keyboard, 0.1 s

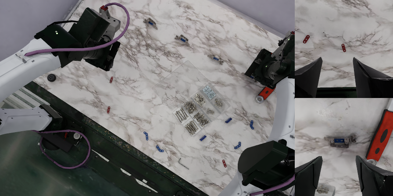R 405 708 216, 21 90 38, 86 1 -52, 58. L -156 652 259, 22 91 34, 88 -4 -48, 53. Camera 770, -1 98 19, 100 1 0

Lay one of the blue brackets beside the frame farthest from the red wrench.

R> a6 r3 s13 L> d7 f1 s12 k1 q1 x3
